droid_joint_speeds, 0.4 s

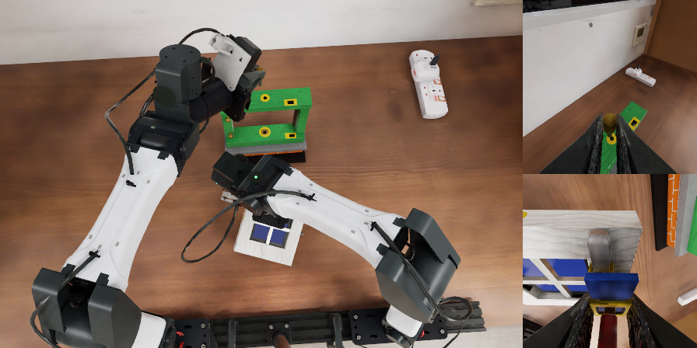R joints 50 107 84 -68 19 -18, 262 -21 125, 24 -23 -94, 89 -33 30, 31. L joints -19 94 82 -12 27 12, 445 21 333, 63 -69 -35, -74 -67 -2, 12. Camera 27 34 909, 36 -2 -93, -6 -100 -1

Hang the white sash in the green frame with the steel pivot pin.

[0.04, -0.40, -0.49, 0.63, 0.24, 0.21, 1.00, -0.01, 0.03, -0.13, 0.19, 0.01, 0.01, 1.00]
